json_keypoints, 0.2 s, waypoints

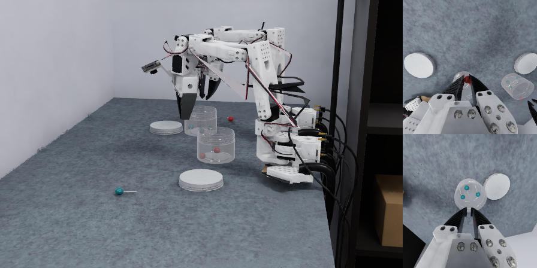R 209 -198 96, 13 -6 -99, 97 -20 14, 13. L 214 14 102, 7 -5 -100, 41 -91 7, 12. Camera -4 1124 389, 15 -95 -28, -99 -16 0
{"right": {"points": [193.4, -191.4, 215.2, 193.2, -194.7, 94.1, 225.0, -201.4, 98.7]}, "left": {"points": [205.1, 19.7, 221.1, 220.1, -0.8, 102.8, 207.2, 28.2, 100.4]}}

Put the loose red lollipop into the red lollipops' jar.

{"right": {"points": [187.9, -197.9, 218.1, 186.3, -199.5, 96.8, 219.6, -209.6, 101.6]}, "left": {"points": [184.4, 12.9, 236.5, 198.1, -6.0, 118.1, 189.2, 18.1, 116.0]}}
